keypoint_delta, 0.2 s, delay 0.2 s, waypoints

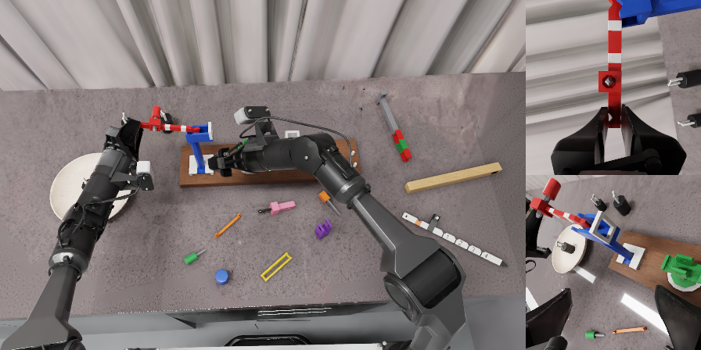R -69 684 384, -69 66 30, 71 54 46, 90. L -270 640 432, 23 7 97, -19 98 -3, 14. Camera 852, 0 89 45, 100 0 0

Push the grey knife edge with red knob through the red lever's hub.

R502500502497498497503503501 L499493495497480503490507502
